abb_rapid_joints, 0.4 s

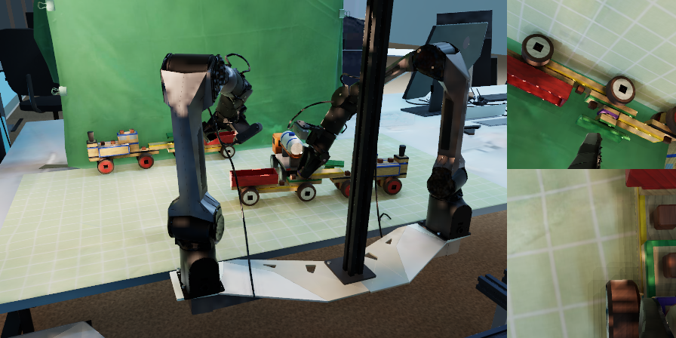R joints 27 94 -56 37 41 -79, 273 -62 81, 9 48 -88, 99 -17 1, 30. L joints -34 87 -62 43 38 91, 384 152 180, 72 2 -69, -33 89 -32, 72. Camera -689 424 499, 88 -31 -36, -33 -94 0
T_ROB_R: MoveAbsJ [27.3,94.5,-55.6,36.7,41.5,-78.8], vmax, fine, tool0;
T_ROB_R: g_MoveTo 30.2;
T_ROB_L: MoveAbsJ [-33.9,86.7,-62.5,43.5,37.6,90.6], vmax, fine, tool0;
T_ROB_L: g_MoveTo 72.4;

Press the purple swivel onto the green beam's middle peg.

T_ROB_R: MoveAbsJ [27.1,97.0,-54.1,37.1,41.1,-80.4], vmax, fine, tool0;
T_ROB_R: g_MoveTo 19.0;
T_ROB_L: g_MoveTo 73.3;
